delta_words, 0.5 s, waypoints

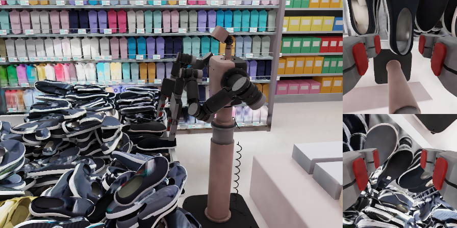R -46 721 1889, -22 97 -12, 68 6 -73, 92. L -7 767 1726, -16 97 16, -10 -18 98, 85. Camera 1015, 0 34 94, 100 0 0

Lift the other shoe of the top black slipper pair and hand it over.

R up 34 near 48 tipnear 1 ccw 33 tipleft 5 L left 2 up 1 near 2 open 1
